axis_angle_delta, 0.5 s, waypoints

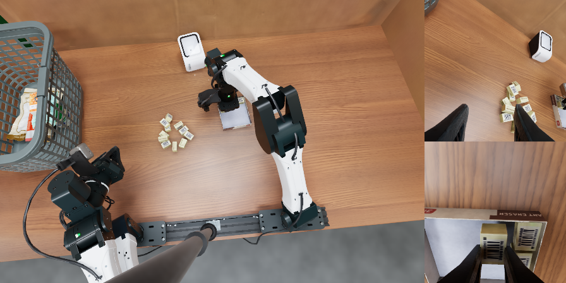R 409 -89 36, -3 -4 -100, 99 11 -3, 19. L 225 267 182, 88 -8 -46, 18 -85 50, 40. Camera 20 -10 824, 32 -2 -95, -9 -100 -1

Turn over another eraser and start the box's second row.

right position: 0.2 0.1 -0.3; rotation: -0.36 0.43 0.82 0.4; gripper: 1.3
left position: 0.0 0.1 0.0; rotation: -0.32 0.24 0.92 0.3; gripper: 4.1
